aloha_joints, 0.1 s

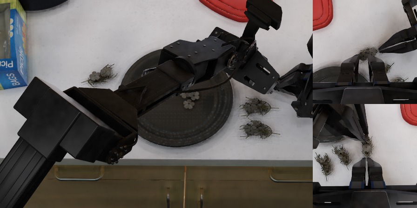R joints -4 55 4 83 43 -138, 502 -195 18, 35 65 -67, 88 -48 0, 3. L joints -39 67 -40 -5 26 11, 524 -143 43, 41 -41 -81, -71 -71 0, 18. Camera -1 -1 852, 48 5 -88, 3 -100 -4
[-0.678, 1.161, -0.691, -0.093, 0.446, 0.195, 0.28, -0.073, 0.958, 0.073, 1.456, 0.753, -2.405, 0.04]

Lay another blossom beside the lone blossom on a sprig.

[-0.677, 1.151, -0.681, -0.093, 0.438, 0.195, 0.18, -0.073, 0.958, 0.073, 1.456, 0.753, -2.405, 0.00]
